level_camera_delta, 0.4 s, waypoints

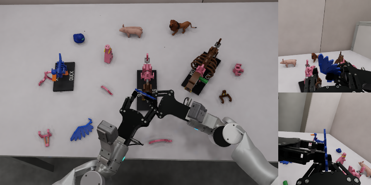R 19 683 294, -91 -12 40, 42 -30 86, 6. L 8 667 276, 48 -12 87, 85 -19 -49, 59. Camera 848, -1 91 41, 100 1 0

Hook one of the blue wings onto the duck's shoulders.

R500500500500500500494 L504499508500500500460
